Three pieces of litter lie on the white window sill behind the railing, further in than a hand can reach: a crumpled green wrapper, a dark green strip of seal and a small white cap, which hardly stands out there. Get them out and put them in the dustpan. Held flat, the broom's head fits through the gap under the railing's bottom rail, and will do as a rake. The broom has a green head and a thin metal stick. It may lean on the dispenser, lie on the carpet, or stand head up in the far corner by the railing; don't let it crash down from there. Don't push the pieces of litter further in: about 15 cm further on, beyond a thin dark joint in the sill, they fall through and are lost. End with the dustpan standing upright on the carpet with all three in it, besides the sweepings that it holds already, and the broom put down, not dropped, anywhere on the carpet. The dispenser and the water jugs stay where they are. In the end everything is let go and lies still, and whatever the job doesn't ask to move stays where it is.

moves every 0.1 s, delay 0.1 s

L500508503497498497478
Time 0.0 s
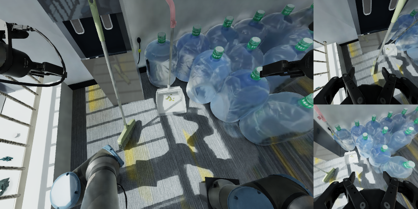C562 R592587321503587549600500495088 L402592332504589545600499493088

L500517505494497493478
L501534509488493486478
L502542511485491483493
L503553514479487479500
L504556514476486478500
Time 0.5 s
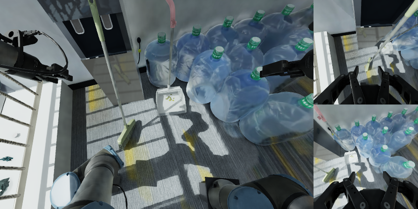C562 R592587321503587549600500495088 L402604335517593532598481503066

L504559514474484478500
L504558513473484480500
L504557511473483481500
L504557510473483481500
L505558508473482482500
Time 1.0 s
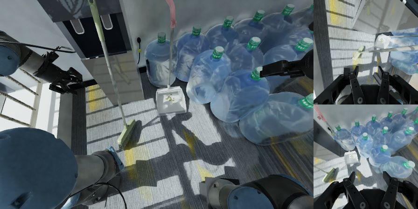C562 R592587321503587549600500495088 L404631340543590500583460540066

L504559508473481483500
L506560506472480484500
L506561504472480484500
L509563502470482485500
L510565502469484487500
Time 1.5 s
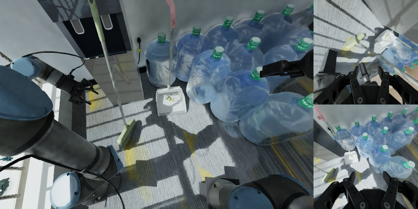C562 R592587321503587549600500495088 L407658343568571481554468578066

L512569502467487489500
L514571502466490491500
L515571500467493493500
L516569500468494495500
L515560499473496497500
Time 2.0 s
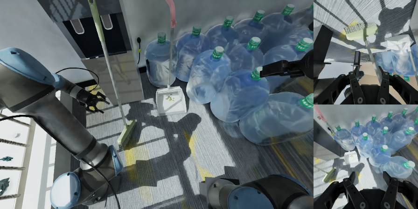C562 R592587321503587549600500495088 L413690343582545465536507593066

L514551500477497499500
L510535499485499500500
L508525500489499500500
L504511500495499499500
L502505500
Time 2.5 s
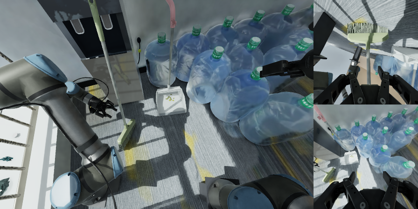C562 R592587321503587549600500495088 L418708343584532457533533589066

hold
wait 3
L508503496
L515505492
L524508488
L527507487
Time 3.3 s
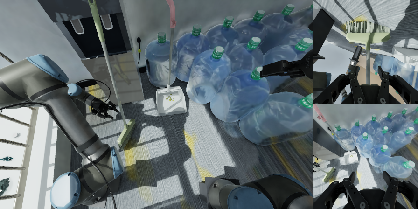C562 R592587321503587549600500495088 L421710341585531457533534588066

L530508486
L530508486
L525507489
L520505491
L511502495501499501460
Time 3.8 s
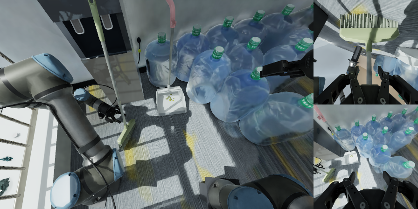C562 R592587321503587549600500495088 L433714335585531457533534588066

L505500498500499501460
L500499501500500501460
L499500501500500500460
L500500501500500500466
L501500500500500500476
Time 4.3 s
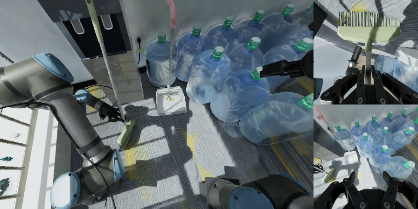C562 R592587321503587549600500495088 L435714334585532458532534589024

L500500500500500500478
L500500500500500500478
L500494497500500500478
L500488494
L499479490
L498475488
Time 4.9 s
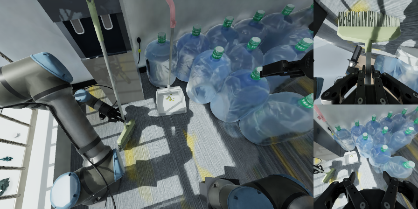C562 R592587321503587549600500495088 L436712333585532457532534589023

L498472487
L499472487
L499478490
L499483492
L499492496
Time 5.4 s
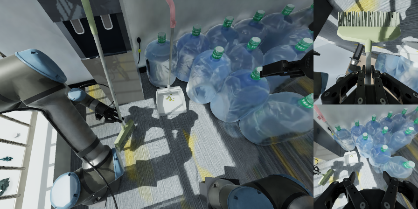C562 R592587321503587549600500495088 L435701327585532457532534589023

L499496498
hold
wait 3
L492493500502500505490
L485488499503501511490
L473483498505501519490
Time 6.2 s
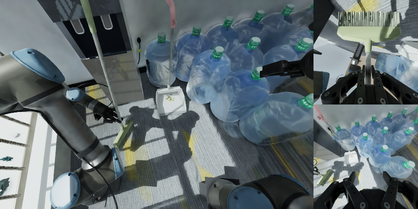C562 R592587321503587549600500495088 L433698327584535458531534589023

L467484497505500523490
L461492498506500526490
L460501498505500526490
L458514498505501526490
L457519498506501525490
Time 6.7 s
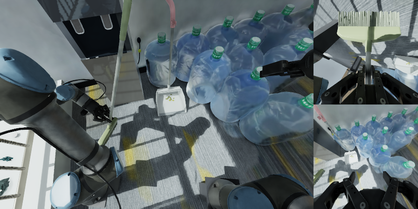C562 R592587321503587549600500495088 L418695326564566461519535592023

L458522498506502525490
L459520497506502526490
L460516497505502526490
L461512497505502526490
L461510498504502526490
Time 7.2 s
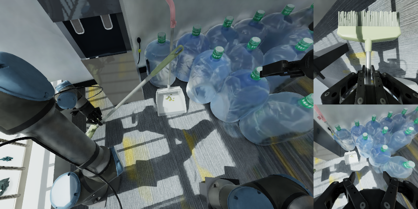C562 R592587321503587549600500495088 L398704324531589467508532594023

L462509498504502526490
L464509498505501526490
L466508498506501526490
L468506497508500525490
L469504496508500524490
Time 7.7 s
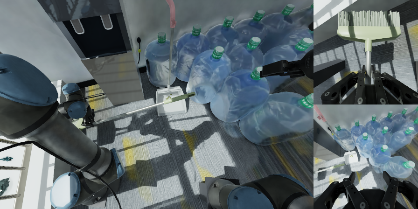C562 R592587321503587549600500495088 L381708323491596475498525597023

L467504492510498523490
L464505490512497523490
L459516486512495518490
L455526483510495514490
L458529485505496507490
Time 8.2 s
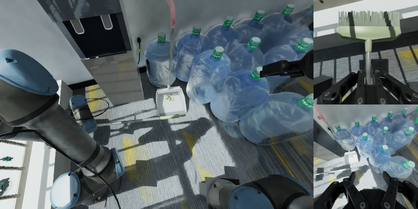C562 R592587321503587549600500495088 L365711319459591490488505599023

L463525488503498503490
L472517494
L476513496
L487505499
L494503500
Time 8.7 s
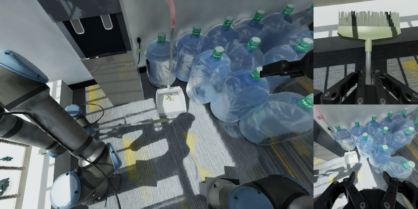C562 R592587321503587549600500495088 L351720315456589493485501599023

hold
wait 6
L492502498500499499490
L485504497501499498490
L472505495
L465504494
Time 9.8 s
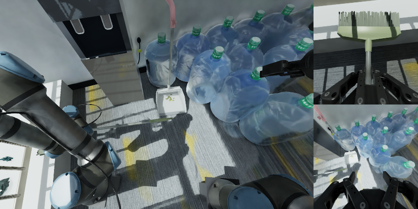C562 R592587321503587549600500495088 L346722315457590493484500599023

L459502493
L459502493500499501490
L458502494499499502490
L459504494499500504490
L466504494498500504490
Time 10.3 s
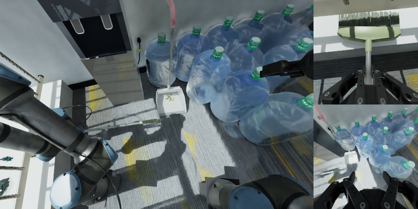C562 R592587321503587549600500495088 L328723312456589493483500599023

L473505495499500504490
L480505496499500503490
L483506497
L491504498499500501524
L496501499500500501524
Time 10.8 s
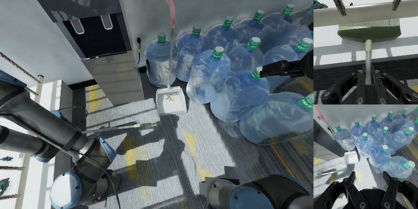C562 R592587321503587549600500495088 L318725311451587491484501599023

L500500499500500501524
L501500499500500500517
L501501499
hold
hold
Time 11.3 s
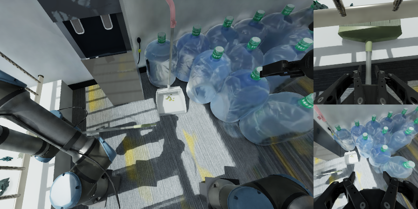C562 R592587321503587549600500495088 L317725310451587491484501599047

hold
L508501501499500503500
L516502502498500506500
L532506503496501511500
L540507504496501514500
L554509506494502518500
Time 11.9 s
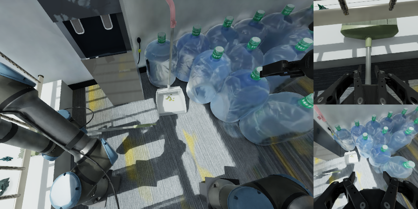C562 R592587321503587549600500495088 L324726311443581489484502599047

L560510506493502521500
L564511507492502522500
L563510507493502522500
L554508507494502519500
L547507505495502517500
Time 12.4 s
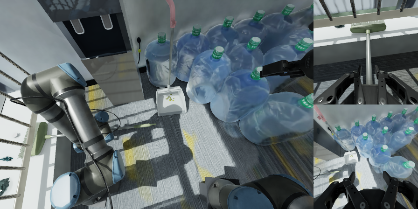C562 R592587321503587549600500495088 L350730314419557484485507599047

L532505503496501512500
L524504502497501509500
L511502501499500504460
L505502500500500502460
L500501500500500500460
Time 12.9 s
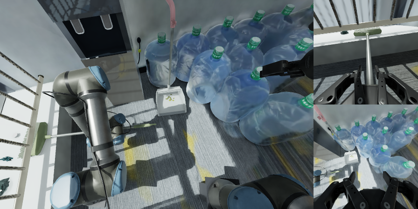C562 R592587321503587549600500495088 L363732316411543483485509599039

L500501500499500500470
L500501500499500500478
L500500499500500500478
L500493499499500501478
L500488499498500502490
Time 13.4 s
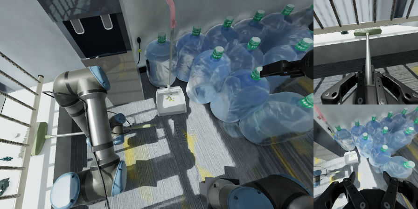C562 R592587321503587549600500495088 L363732316411543483485509599023

L499484499497500503490
L499484500498501503490
L499490500
L500495500
hold
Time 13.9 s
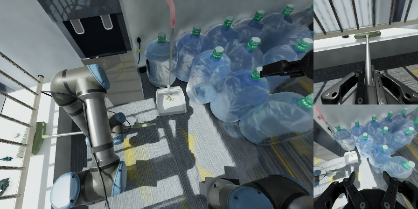C562 R592587321503587549600500495088 L362726316410539482486511598023

hold
L491499503500497500490
L482498506500495499490
L464496508500491498490
L454496508500489497490
L443493504500488498490
